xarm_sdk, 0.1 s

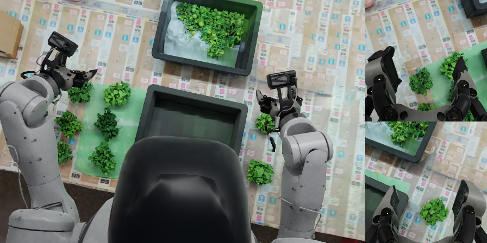R 429 -229 202, 73 24 -64, 30 -95 -2, 85. L 443 319 198, 65 -29 -70, -40 -92 1, 82. Camera 136 -7 1276, 16 2 -99, 11 -99 0
right.set_servo_cartesian([429.4, -228.9, 202.3, -177.9, -50.1, 15.7])
right.set_gripper_position(601)
left.set_servo_cartesian([443.2, 319.3, 197.9, 179.2, -45.7, -22.9])
left.set_gripper_position(575)

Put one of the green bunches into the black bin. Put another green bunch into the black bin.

right.set_servo_cartesian([387.6, -236.2, 182.1, -178.9, -41.6, 27.9])
right.set_gripper_position(591)
left.set_servo_cartesian([437.2, 300.6, 174.5, 179.7, -35.4, -33.8])
left.set_gripper_position(558)
